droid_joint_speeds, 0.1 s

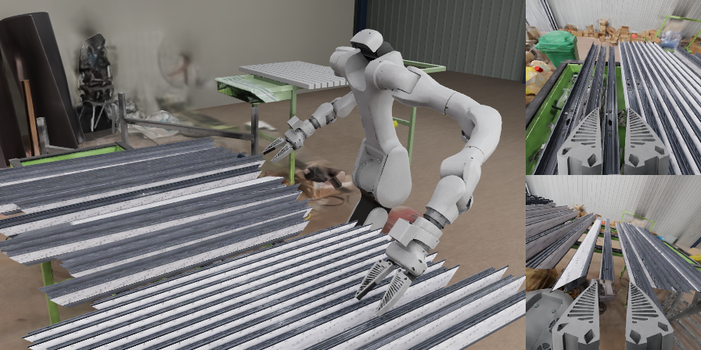R joints -158 -14 39 -121 22 19 20, 186 -477 201, 85 0 -53, 17 -95 26, 66. L joints 130 64 -54 -79 -67 33 -24, 393 737 226, 71 10 -70, 22 -97 8, 60. Camera 1019 1682 955, -33 -88 -34, -94 35 0

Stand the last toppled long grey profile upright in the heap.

[-0.21, 0.26, -0.36, -0.80, -0.98, -0.89, -0.93, 0.44, 0.00, 0.00, 0.00, 0.00, 0.00, 0.00, 0.00, 0.49]
